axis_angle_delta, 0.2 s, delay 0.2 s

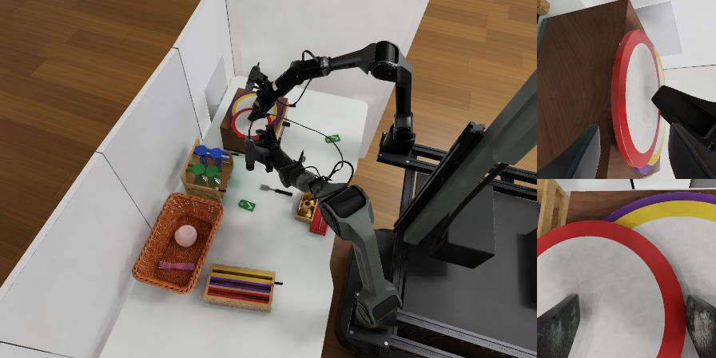R 504 -226 163, 55 21 -81, 11 -98 -18, 67. L 445 -115 168, 64 -69 -35, 10 -38 92, 46. Camera 206 568 1107, 15 -50 -85, -96 -29 0

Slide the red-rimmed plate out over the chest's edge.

right position: 0.0 0.1 0.0; rotation: -0.55 -0.08 0.83 0.3; gripper: 6.7
left position: 1.5 0.8 -1.3; rotation: -0.95 -0.28 0.16 16.4
